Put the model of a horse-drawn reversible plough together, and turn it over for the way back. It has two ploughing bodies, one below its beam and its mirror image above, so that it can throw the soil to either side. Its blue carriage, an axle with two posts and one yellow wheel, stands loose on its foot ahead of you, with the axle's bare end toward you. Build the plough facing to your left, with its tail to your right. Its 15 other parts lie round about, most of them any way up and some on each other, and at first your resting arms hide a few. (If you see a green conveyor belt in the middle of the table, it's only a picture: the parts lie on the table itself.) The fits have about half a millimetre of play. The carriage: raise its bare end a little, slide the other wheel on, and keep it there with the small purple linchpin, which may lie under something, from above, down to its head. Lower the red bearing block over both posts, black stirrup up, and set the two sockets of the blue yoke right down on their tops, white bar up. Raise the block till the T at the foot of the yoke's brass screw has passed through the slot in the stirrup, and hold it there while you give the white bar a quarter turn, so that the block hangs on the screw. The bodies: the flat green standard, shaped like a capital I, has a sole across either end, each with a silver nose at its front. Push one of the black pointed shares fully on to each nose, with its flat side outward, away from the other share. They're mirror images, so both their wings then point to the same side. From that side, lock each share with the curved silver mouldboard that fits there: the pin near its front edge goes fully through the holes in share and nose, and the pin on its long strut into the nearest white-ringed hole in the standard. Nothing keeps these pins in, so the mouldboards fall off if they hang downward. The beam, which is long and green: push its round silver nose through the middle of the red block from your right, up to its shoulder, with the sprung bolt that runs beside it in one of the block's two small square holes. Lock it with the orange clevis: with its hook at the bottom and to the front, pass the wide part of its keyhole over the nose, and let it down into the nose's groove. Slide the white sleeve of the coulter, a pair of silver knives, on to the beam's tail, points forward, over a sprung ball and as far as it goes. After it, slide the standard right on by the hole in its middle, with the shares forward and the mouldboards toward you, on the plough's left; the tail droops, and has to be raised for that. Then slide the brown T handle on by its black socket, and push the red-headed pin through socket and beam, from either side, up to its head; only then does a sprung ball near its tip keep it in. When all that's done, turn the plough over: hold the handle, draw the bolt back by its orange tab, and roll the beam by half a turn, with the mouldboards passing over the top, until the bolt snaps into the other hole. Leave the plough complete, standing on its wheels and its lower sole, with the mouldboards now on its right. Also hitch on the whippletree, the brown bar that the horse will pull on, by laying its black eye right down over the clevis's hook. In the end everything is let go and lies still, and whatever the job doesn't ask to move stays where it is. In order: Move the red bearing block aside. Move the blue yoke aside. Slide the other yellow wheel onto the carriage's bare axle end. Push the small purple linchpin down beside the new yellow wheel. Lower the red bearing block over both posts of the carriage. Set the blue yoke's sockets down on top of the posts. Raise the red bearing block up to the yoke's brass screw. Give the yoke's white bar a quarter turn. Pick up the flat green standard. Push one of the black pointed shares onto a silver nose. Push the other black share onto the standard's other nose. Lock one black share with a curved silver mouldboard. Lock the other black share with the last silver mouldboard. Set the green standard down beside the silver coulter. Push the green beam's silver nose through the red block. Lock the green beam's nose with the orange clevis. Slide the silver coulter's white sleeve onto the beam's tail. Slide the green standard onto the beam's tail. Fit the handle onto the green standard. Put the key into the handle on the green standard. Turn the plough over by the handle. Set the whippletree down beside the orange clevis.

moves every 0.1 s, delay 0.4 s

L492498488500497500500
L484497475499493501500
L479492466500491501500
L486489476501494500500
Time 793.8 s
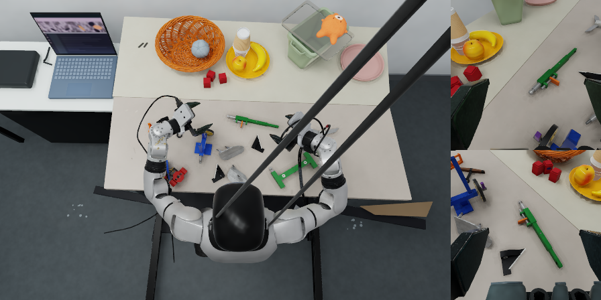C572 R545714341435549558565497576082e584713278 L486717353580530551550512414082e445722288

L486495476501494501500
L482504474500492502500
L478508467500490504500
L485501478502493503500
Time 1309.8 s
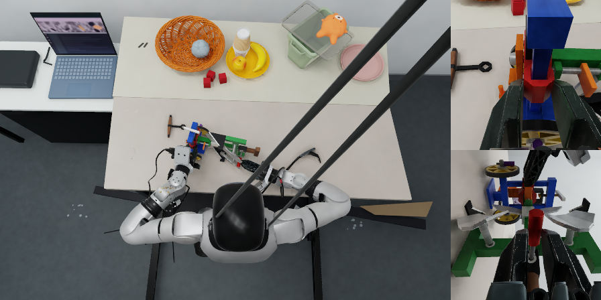C572 R513738317409500541501400501011e585710277 L473740334524535591597494476022e433718258

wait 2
R500501501
R500500502
R500500503
R501500503
R501500503
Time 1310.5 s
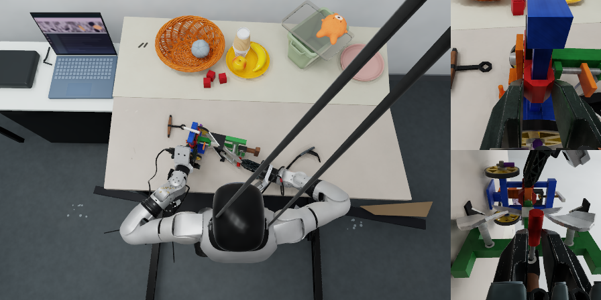C572 R513738317408500540501400501011e585710278 L473740334524535591597494476022e433718258

R501500503
R501500504
R501499503
R500499502
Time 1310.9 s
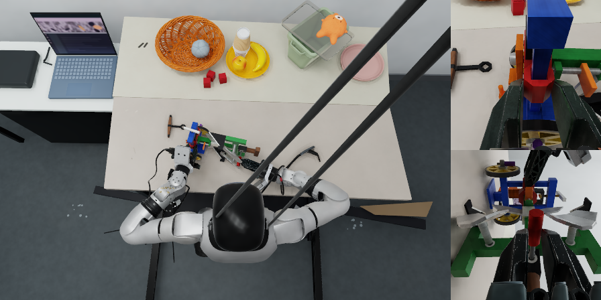C572 R513738318408500539500400500011e584711278 L473740334524535591597494476022e433718258

hold
hold
R501500503
R501499505
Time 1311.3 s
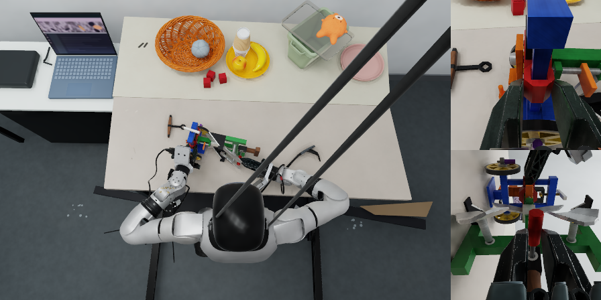C572 R514738319408500539501400501011e584711279 L473740334524535591597494476022e433718258

R502500507
R502500507
R502500508
R502500508
R503499508
R503499508
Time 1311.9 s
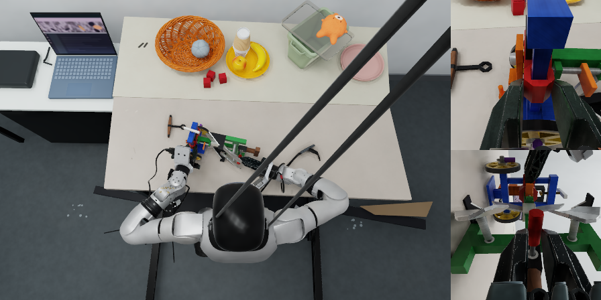C572 R514738320408500539501400501011e584711280 L473740334524535591597494476022e433718258

R502500507
R502500506
R502500505
R502499506
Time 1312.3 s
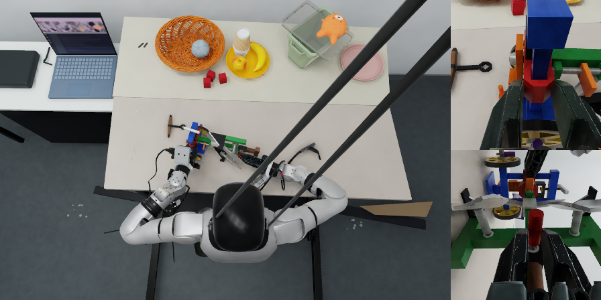C572 R514738322408500539500400501011e583711281 L473740334524535591597494476022e433718258

R501500506
R502500506
R502500506
R502500506
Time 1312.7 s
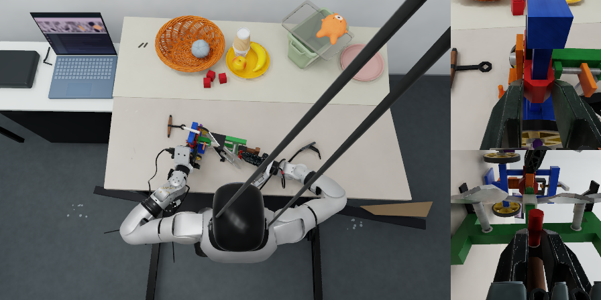C572 R515738324408500539501400501011e583711282 L473740334524535591597494476022e433718258

R502500506
R502500505
R502499504
R502500504
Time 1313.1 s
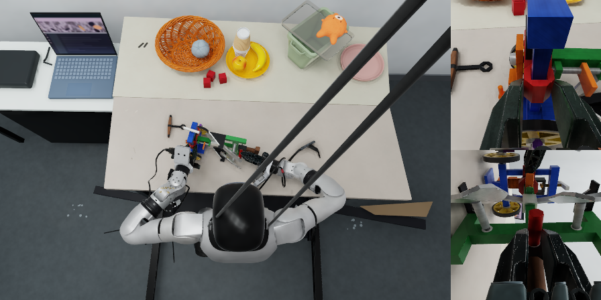C572 R514738324407499538501400501011e582711282 L473740334524535591597494477022e433718258

R502500504
R502500504
R502500503
R501499502
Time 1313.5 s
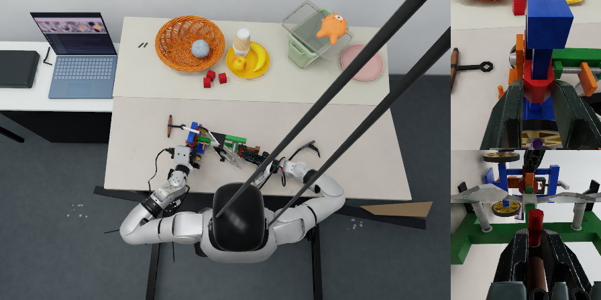C572 R515738325407499538501400502011e582711283 L473740334524535591597494477022e433718258

R501499502
R501500502
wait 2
R500499500500500500518
R500499500500500500518
R500499500499500500514
R498500497
R499500497
R499500498
R499500498
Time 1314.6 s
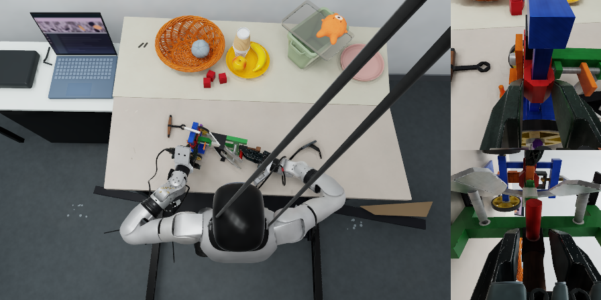C572 R515738326408500540500400501026e582711283 L473740334525535590597493475022e433718258

R501500497
R504500497
R514500493
R523501489
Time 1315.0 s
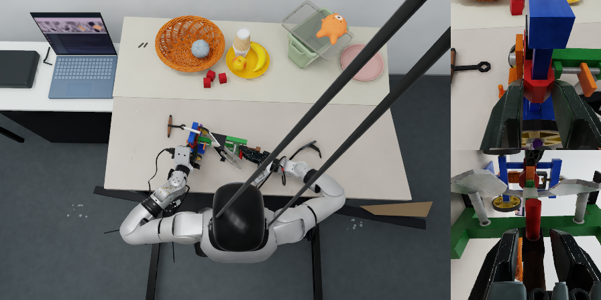C572 R515738326408500540500400501028e582711283 L473740334525535590597494476022e433718258

R528502486
R528502485
R518503489
R509504493
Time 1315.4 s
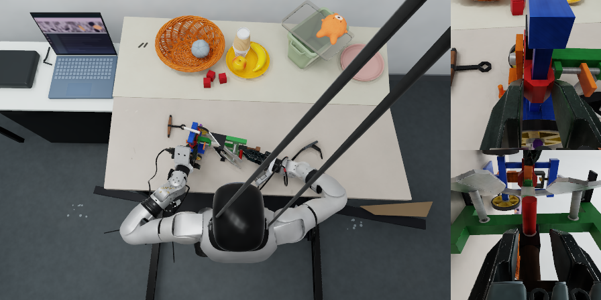C572 R518737325408500540501400501028e583710281 L473740334525535590597494476022e433718258

R502504496
R502505497
R502505498
R502505498
